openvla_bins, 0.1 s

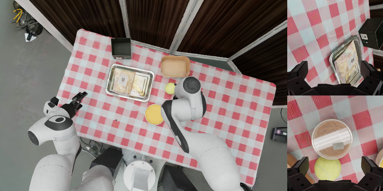R 184 -5 1207, -1 11 99, -57 82 -9, 85. L -309 21 1156, 38 -45 81, 44 -68 -59, 85. Camera 1309, 0 -11 -99

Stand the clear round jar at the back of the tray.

128 128 133 128 128 128 255 128 128 128 128 128 128 255
